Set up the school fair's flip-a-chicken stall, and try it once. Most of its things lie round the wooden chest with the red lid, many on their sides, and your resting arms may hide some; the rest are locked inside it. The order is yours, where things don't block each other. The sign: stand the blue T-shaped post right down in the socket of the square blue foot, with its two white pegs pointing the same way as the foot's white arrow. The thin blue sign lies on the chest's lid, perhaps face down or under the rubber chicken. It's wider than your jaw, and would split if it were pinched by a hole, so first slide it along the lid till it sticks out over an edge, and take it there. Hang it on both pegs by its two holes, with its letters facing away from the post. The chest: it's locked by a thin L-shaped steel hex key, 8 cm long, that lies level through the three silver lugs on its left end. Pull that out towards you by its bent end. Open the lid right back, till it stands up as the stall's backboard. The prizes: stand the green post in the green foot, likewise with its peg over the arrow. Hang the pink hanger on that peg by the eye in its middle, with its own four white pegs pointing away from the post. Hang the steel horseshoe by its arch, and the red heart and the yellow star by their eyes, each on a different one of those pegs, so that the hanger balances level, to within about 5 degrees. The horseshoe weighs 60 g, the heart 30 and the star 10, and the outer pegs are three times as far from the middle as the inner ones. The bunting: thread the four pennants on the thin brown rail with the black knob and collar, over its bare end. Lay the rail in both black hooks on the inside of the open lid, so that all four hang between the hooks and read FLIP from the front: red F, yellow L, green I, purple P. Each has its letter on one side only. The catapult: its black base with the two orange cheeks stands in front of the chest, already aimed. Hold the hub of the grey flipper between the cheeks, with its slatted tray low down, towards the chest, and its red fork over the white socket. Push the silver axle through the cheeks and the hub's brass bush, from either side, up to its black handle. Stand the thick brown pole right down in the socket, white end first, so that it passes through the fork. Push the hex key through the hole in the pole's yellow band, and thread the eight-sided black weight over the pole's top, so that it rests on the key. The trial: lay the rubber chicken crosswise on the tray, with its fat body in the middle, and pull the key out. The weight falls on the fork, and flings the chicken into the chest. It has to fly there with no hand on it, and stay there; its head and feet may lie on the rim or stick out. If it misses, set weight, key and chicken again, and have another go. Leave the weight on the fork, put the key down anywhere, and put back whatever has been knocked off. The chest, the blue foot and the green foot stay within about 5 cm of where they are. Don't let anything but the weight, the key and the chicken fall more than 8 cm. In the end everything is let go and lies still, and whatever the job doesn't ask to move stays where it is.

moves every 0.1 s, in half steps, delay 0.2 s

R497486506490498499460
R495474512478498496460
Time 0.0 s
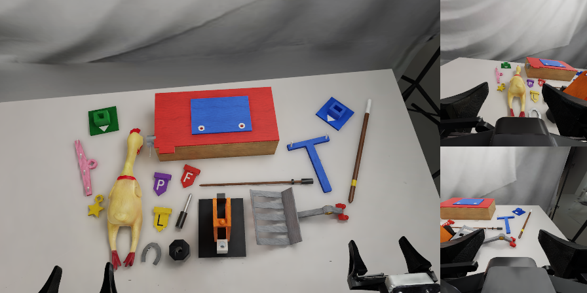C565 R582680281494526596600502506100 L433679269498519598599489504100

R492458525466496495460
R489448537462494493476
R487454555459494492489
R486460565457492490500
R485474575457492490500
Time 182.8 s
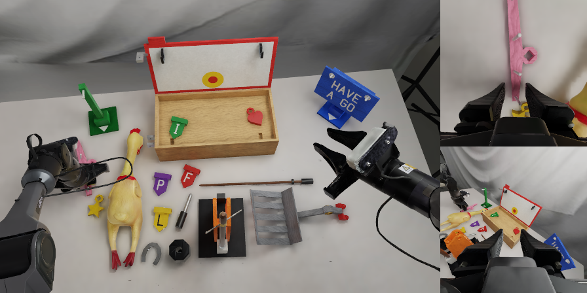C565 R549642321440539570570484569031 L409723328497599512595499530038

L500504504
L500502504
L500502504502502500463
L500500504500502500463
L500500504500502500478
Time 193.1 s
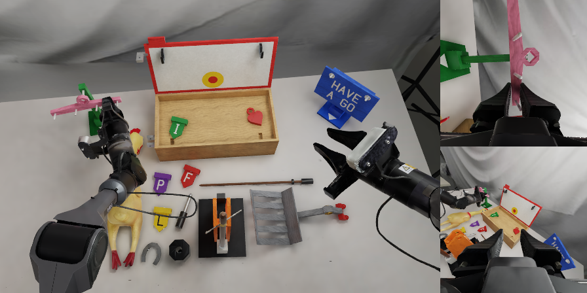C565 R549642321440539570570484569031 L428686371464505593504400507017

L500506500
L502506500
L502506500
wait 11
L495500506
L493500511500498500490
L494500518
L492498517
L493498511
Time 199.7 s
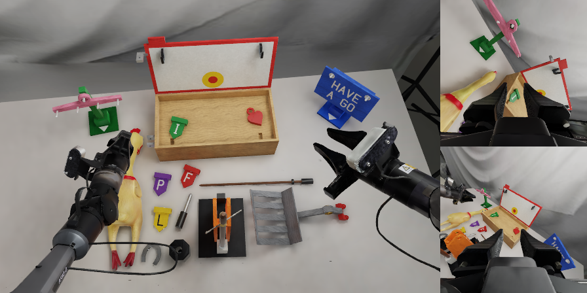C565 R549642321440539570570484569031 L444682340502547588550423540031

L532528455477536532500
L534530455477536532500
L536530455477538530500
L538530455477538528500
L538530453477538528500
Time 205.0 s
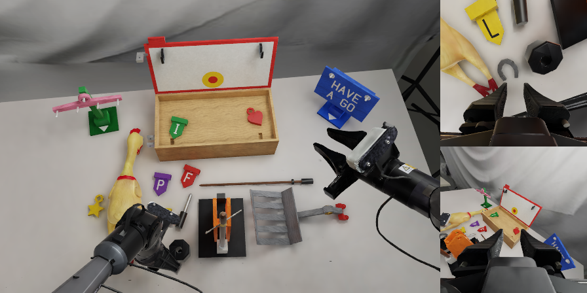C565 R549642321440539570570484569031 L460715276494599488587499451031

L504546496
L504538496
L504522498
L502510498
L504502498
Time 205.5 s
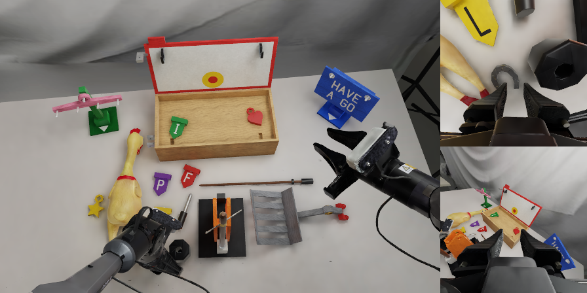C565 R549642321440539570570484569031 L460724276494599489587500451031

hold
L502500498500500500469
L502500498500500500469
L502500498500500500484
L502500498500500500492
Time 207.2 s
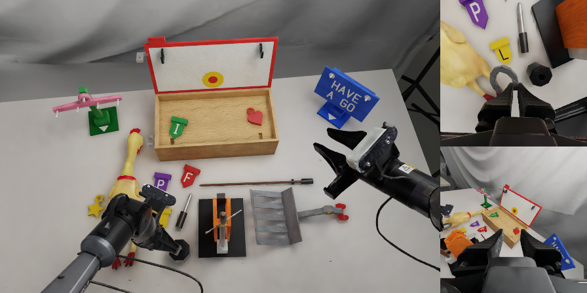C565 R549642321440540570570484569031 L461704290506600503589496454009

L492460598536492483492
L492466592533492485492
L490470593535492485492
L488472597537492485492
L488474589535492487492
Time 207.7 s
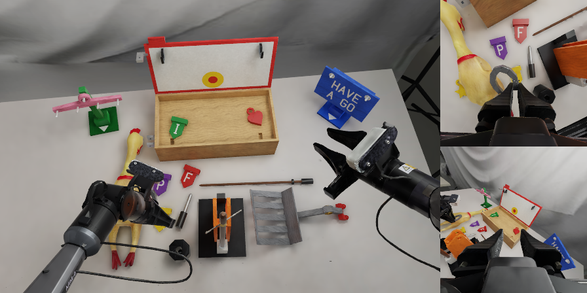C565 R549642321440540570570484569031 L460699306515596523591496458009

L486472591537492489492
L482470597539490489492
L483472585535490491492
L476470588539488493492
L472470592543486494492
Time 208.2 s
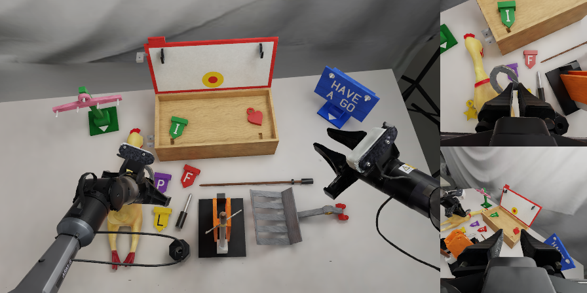C565 R549642321440540570570484569031 L457698322520588544592498462009

L473472580537488495492
L465472577536484499492
L455474578538480501492
L460476565532482501492
L450474564534480505492
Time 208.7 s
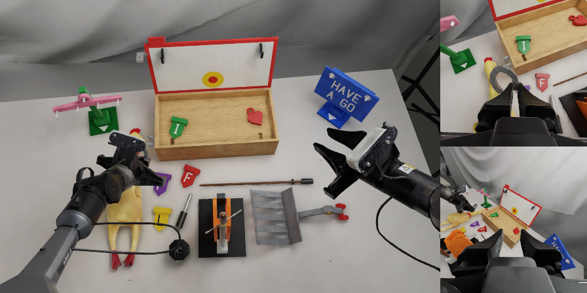C565 R549642321440540570570484569031 L453696337518575564595504469009

L444474565536476507492
L438472569541472510492
L436468569543470510492
L431468558541466512492
L432470546537464513492
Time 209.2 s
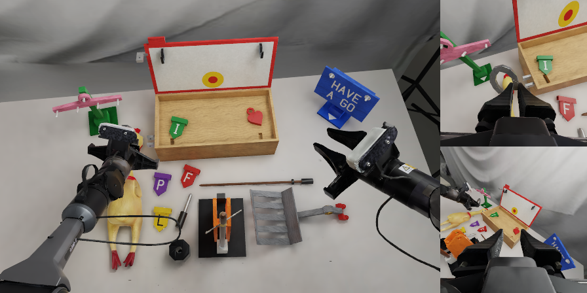C565 R549642321440540570570484569031 L444694349503559581598515485009

L445476529527472512492
L452482520519476512492
L458486518513480511492
L462486517511482511492
L466482517511484509492
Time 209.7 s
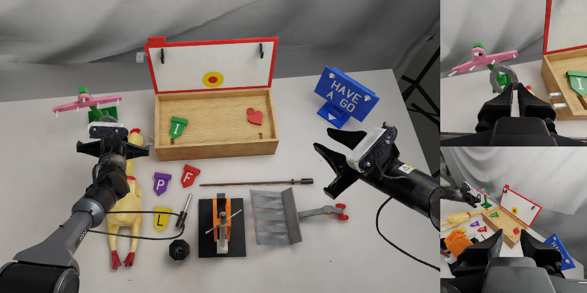C565 R549642321440540570570484569031 L433693354484546587597523506009

L474478522512490505492
L480478524510494503492
L484478527508496501492
L484480527508496501492
L482480527506496501492
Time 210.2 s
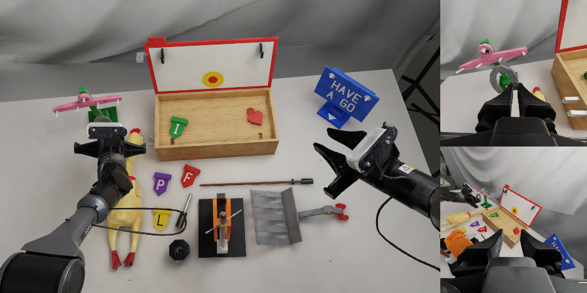C565 R549642321440540570570484569031 L430695356477544587596526512009

L482482521506496501492
L485480515506498501492
L489480511506498501492
L489480511506498501492
L491480511506498501492
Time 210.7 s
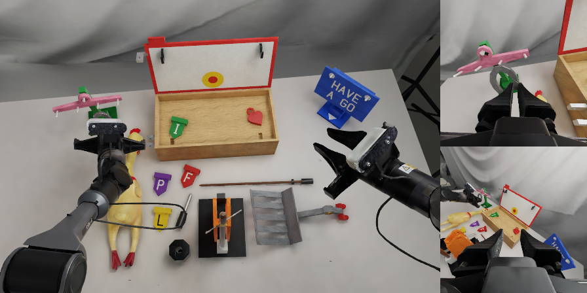C565 R549642321440540570570484569031 L429695359476543587596527512009

L491478511506498501492
L491476511506498501492
L491476509506498501492
L491478509506498501492
L491478509506498499492
L491478509506498499492
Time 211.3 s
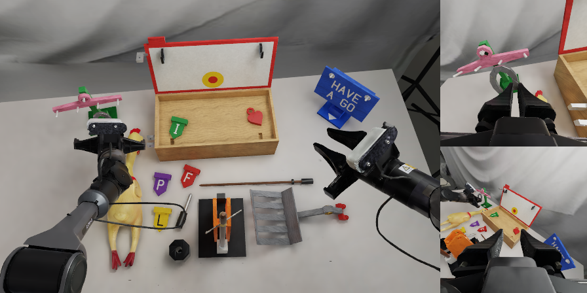C565 R549642321440540570570484569031 L429695359476543587595527512009

L491478509506498499492
L491478509506498499492
L491478509506498499492
L487480515506496501492
L484482519506496501492
L482484523508494501492
L482484523508494501492
L484480517508494501492
L485476513508496501492
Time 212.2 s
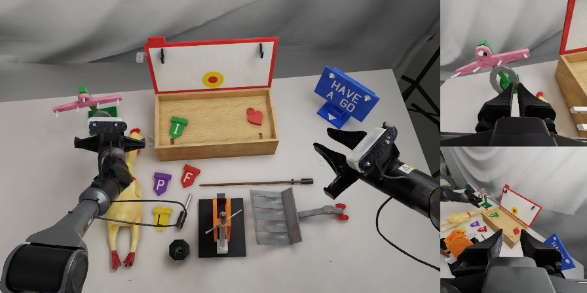C565 R549642321440540570570484569031 L429697360476543587595528513009

L485474511508496501492
L485474511508496499492
L485474511508496501492
L487474511508496501492
L487472511508496501492
L487474511508496501492
L487474511508496501492
L487474511508496501492
L487474511508496501492
L487474511508496501492
L487474511508496501492
L489478509506498501492
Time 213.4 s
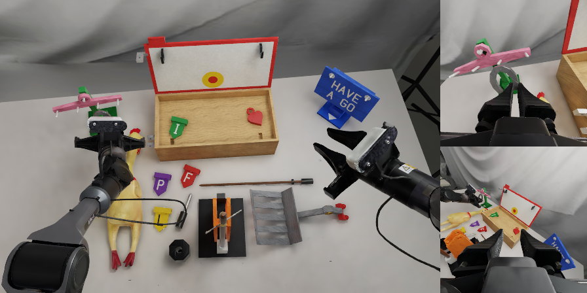C565 R549642321440540570570484569031 L428696361475543587595527514009

L492484505
L496490502
L500492502
L500492502
L500492502
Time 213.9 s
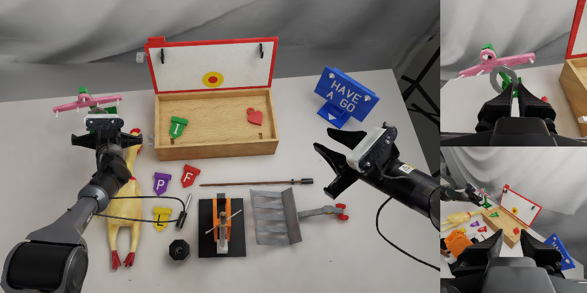C565 R549642321440540570570484569031 L427694362474541588595527516009

L500494500
L500494500
L500494500
L500494500
L500494500
L500494500
L500494500
L500494500
L500494500
L500494500
L500494500
L500494500
L500494500
L500494500
L502494500
L502496500
L502496500
L502496500
L502496500
L502496500
L502496500
L502496500
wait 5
L499502510
L498504518
L499506516
L497516514
L495522514
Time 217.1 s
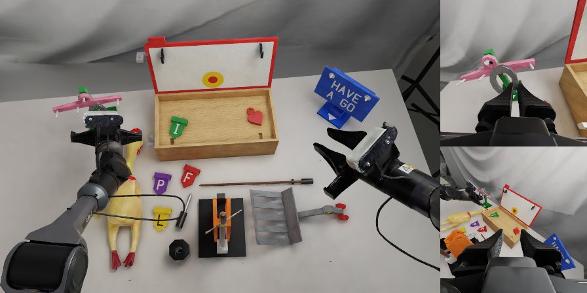C565 R549642321440540570570484569031 L427692364474539589595527516009

L495522516
L495520516
L495520516
L495520514
L497518508
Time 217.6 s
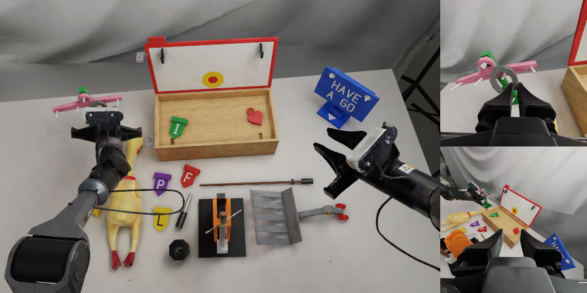C565 R549642321440540570570484569031 L426694367474539588595527516009

L498516504
L498514502
L500514500
L498514500
L498516500
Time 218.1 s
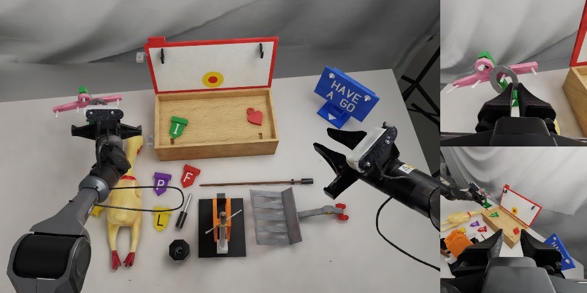C565 R549642321440540570570484569031 L426694368474539588595527515009

L498516500
L498516500
L498514500
L498514500
L500512500
L500510500
L500508500
L500508500
L500508500
L500508500
L500508500
L500508500
L500508500
L500508500
L500506500
L500506500
L500506500
L500506500
L500506500
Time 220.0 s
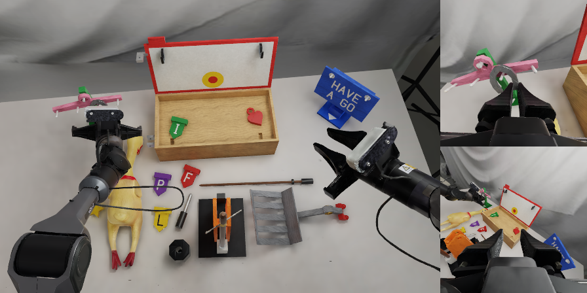C565 R549642321440540570570484569031 L426695368474540588595527515009

L500506500
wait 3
R491512507490500499530 L500506502500498498492
R483524515478500500530 L502510504500494498492
R474540526466502501516 L496512504500488498492
R471554530456504500500 L488512501500482500492
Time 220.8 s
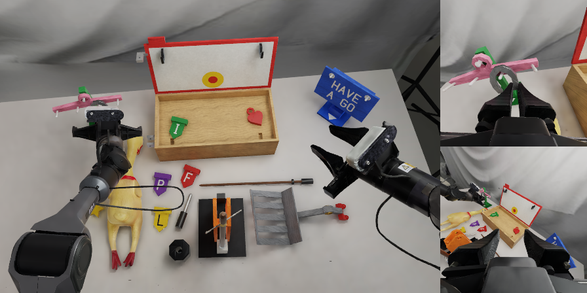C565 R548643322440542568570486570059 L425697368474541587595526516009

R469562531452508498500 L484510499500478502492
R471566532452512496500 L480508498500474502492
R473568534454516494500 L480506498502476502492
R475568536455520492500 L482504496502480502492
R477570538457524490500 L490500497502488502514
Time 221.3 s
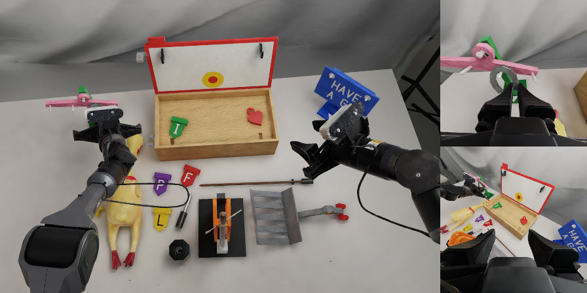C565 R542655330445563556575506566060 L421700369461542582592526530009

R481570538461528489500 L496498498500494502511
R482570541465532487500 L507490487500498502508
R482570543469536485500 L516486473
R482568547475540484500 L526480460
R484566547479542482500 L528478452
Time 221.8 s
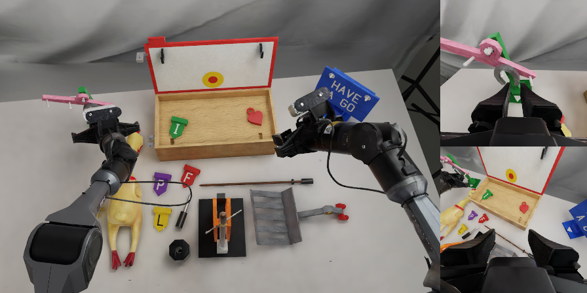C565 R537669339461580546587515547060 L420699367456541580590526535019

R482562549486544481500 L524482456
R484560551492546481500 L519488464
R482556551497548484500 L510494475
R480552550503548484500 L505498484
R478544548509548487500 L503500490
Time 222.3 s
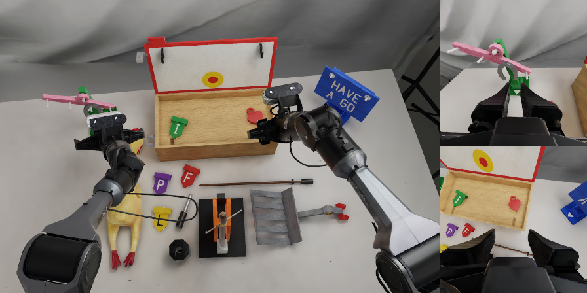C565 R531683350486588545598507518060 L425695361457541580590527535019

R476538546515544489500 L503502492
R485524531513532493500 L503500492
R490518527512526495500 L503500492
R490512527514522497500 L503502492
R492510527514522497500 L503502492
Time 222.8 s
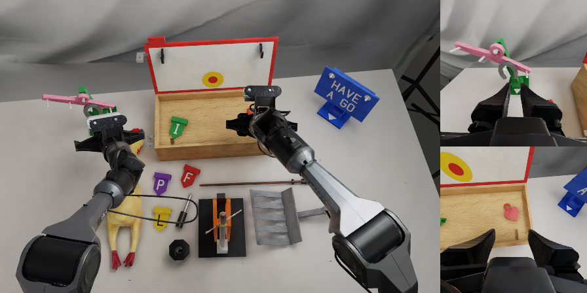C565 R525692358504585553600500492060 L425695360456541580590527535019

R492510523512518497500 L503502492
R497506514508512497500 L503502492
R505502512506508499500 L503502492
R509502513504506498500 L503500494
R509502515 L502498496
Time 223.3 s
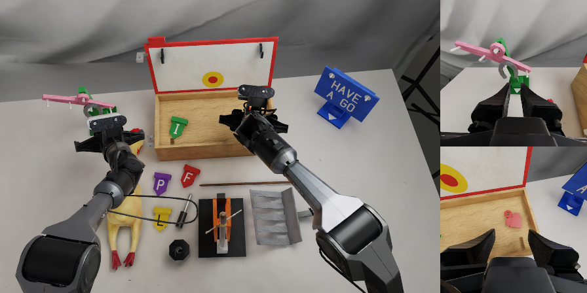C565 R523695362511581558598500482060 L425695360456541580590527535019

R511502517
R512502519504504500500
R515500517
R513498515
R509494513
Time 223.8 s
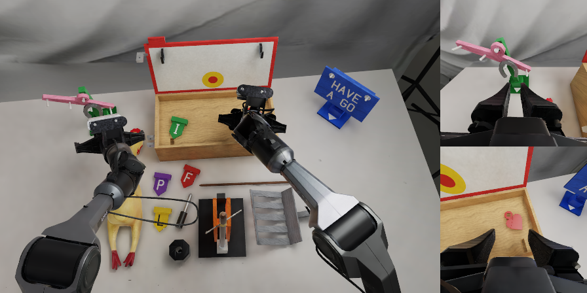C565 R523697364512581558598500480060 L425695359456541580590527535019

R505492510
R505492508
R505492508
R505492508
R505492508
R505492508
R505492508
R505492508
R503494506
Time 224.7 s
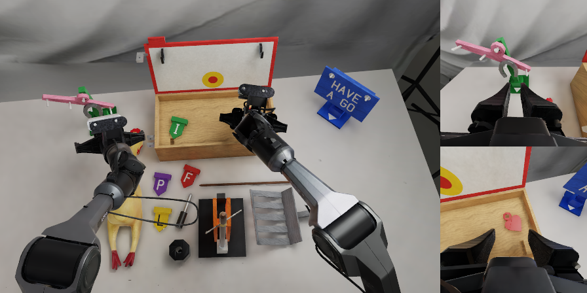C565 R524697364512580558598500480060 L425695359456541580590527535019

R504498502
R502500500
hold
hold
hold
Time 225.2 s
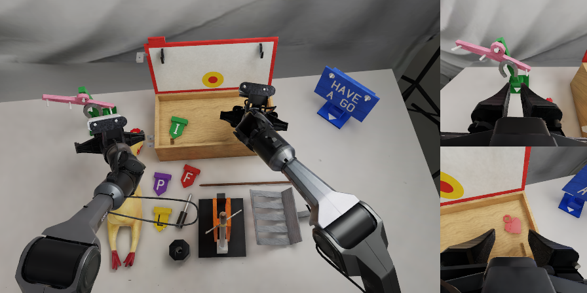C565 R524696365512580559598501479060 L425695359456541580590527535019

R505518508 L490476505510500497540
R507536517500498498500 L479452508522500496540
R508546521 L477426512531504495528
R506546519 L475412512534506497509
R505540516 L479416510532506497500
R503530512 L485414507530508499500
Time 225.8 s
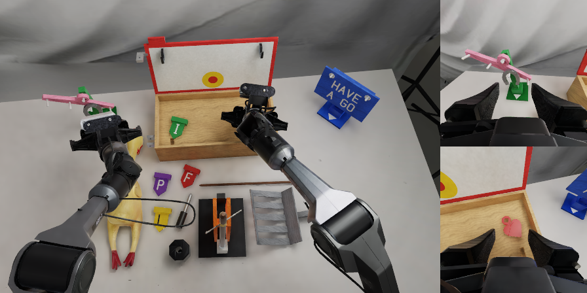C565 R525702368512579560598500480060 L423685361459531586591519537061

R503522512 L492414505530508499500
R501516512 L494410503530508499500
R499508510 L494436501522506500500
R499502506 L496436498520508502500
L496430496522508502500
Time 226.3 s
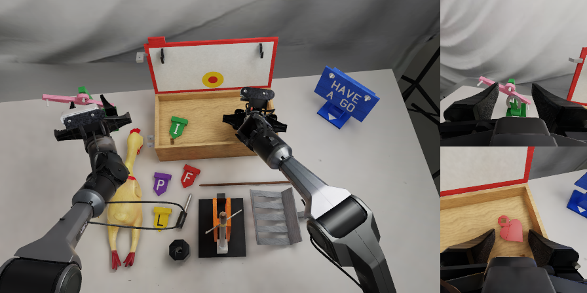C565 R526708370512580559598499480060 L422668362464512593593509535061

R500498504 L499416494526510502500
R500498504 L498434496520506502500
R500498502 L501434492520508502500
L503428488520510502500
L505416484524512502500
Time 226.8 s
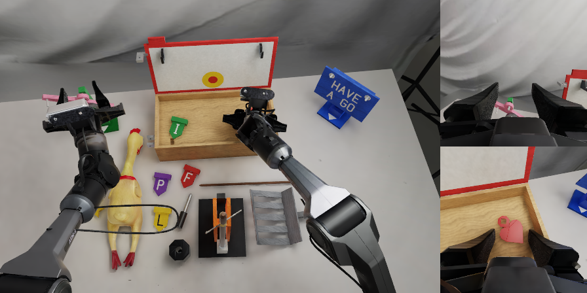C565 R526708370512580559598500480060 L423654361470499595595504530061

L503434488520508504500
R500498502500500500460 L505436484520508504500
R500498502500500500460 L508432481520510504500
R500498502500500500460 L510420477522512504500
R500500500500500500460 L506438482518508504500
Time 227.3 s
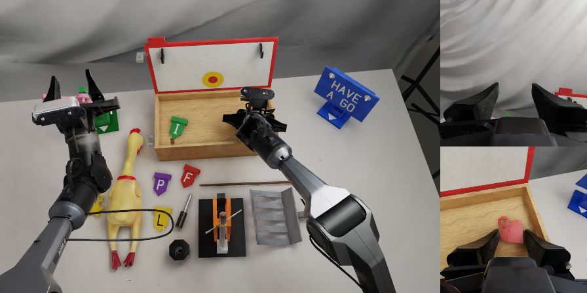C565 R526708370512579560598500480041 L425639358477485596597501523061

R500474498500500500460 L512422473522512506500
R500448498500500500460 L521404462528516506500
R499422488497496508490 L533386447533520509500
R496404476493492513490 L540378437535524511500
R486398457488486523490 L546386428533526513500
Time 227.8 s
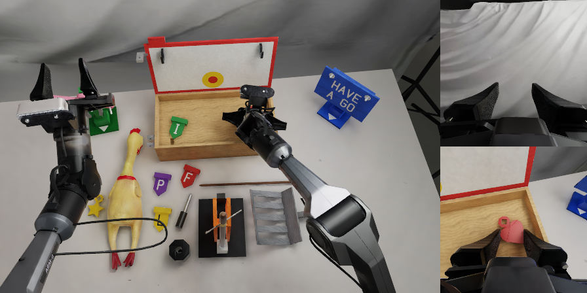C565 R526704370511580559598500481041 L430621351488467594599500513061

R479402442483480531490 L551394424531528515500
R473422437483478531490 L552418428525528514500
R473442437485478529490 L550440436521526514500
R473456439486478525490 L547454442517524514500
R480470458490484517490 L531474463509516511500
